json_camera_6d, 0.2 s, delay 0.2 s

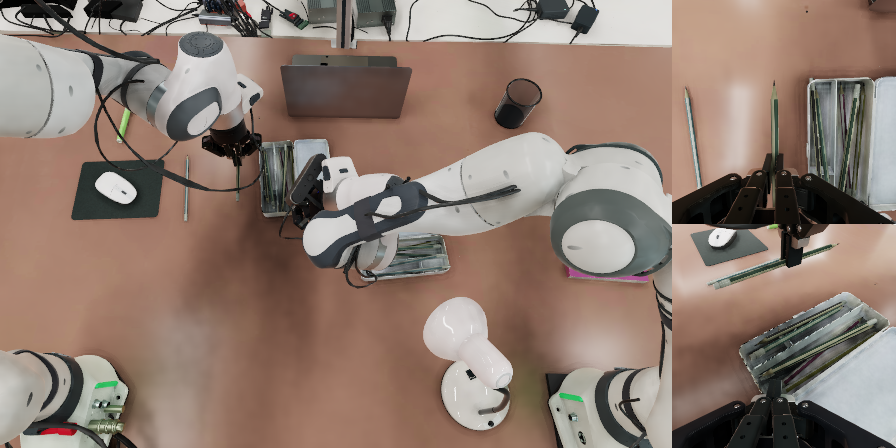R -100 -45 1029, -61 0 79, 45 -82 35, 1. L -231 -152 1012, -4 40 92, 100 -6 6, 6. Camera 965, 1 -39 -92
{"right": {"position": [-0.100, -0.045, 1.029], "rotation": [-0.655, -0.566, -0.500, 0.449, -0.824, 0.345], "gripper": 0.001}, "left": {"position": [-0.231, -0.152, 1.012], "rotation": [-0.076, -0.916, 0.393, 0.996, -0.055, 0.064], "gripper": 0.006}}

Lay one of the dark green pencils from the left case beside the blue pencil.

{"right": {"position": [-0.095, -0.039, 1.031], "rotation": [-0.663, -0.569, -0.487, 0.447, -0.822, 0.353], "gripper": 0.000}, "left": {"position": [-0.302, -0.145, 1.013], "rotation": [-0.097, -0.915, 0.392, 0.995, -0.084, 0.051], "gripper": 0.000}}
